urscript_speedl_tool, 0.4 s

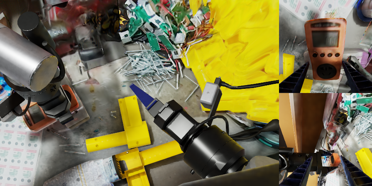R 2 674 224, -62 23 75, 35 94 -1, 67. L -187 791 239, 1 100 0, -50 1 87, 81. Camera 843, 0 95 31, 100 0 0

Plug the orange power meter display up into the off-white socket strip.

speedl(in_tool([0.000, 0.000, 0.000, 0.00, 0.00, 0.00]), a=5) # right
rq_move(88) # right
speedl(in_tool([0.001, 0.001, -0.064, -0.01, 0.00, 0.00]), a=5) # left
rq_move(53) # left
